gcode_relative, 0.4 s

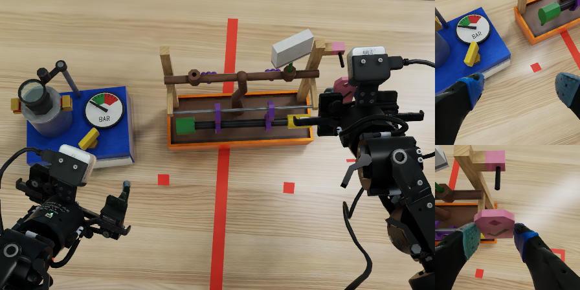R 389 -178 200, 73 9 -67, 11 -99 0, 31. L 260 166 148, 72 -26 -64, -34 -94 1, 73. Camera 54 -15 910, 33 2 -94, 6 -100 0

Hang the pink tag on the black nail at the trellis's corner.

T1 G91 G1 X9.3 Y-0.4 Z-1.4 A0.0 B0.5 C-0.6 S0.1
T2 G91 G1 X0.2 Y1.3 Z0.4 A0.1 B-0.1 C0.3 S73.7
